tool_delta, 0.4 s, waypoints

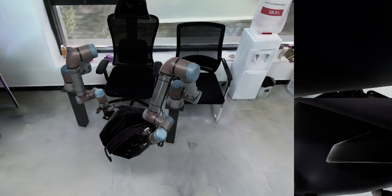R 0 1391 954, -32 87 37, 76 0 65, 87. L -310 1476 1248, 27 94 -22, -64 0 -77, 0. Camera 1920, 0 69 72, 100 -1 0

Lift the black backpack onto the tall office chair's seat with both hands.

R608469477479501536501 L492376415485503538500
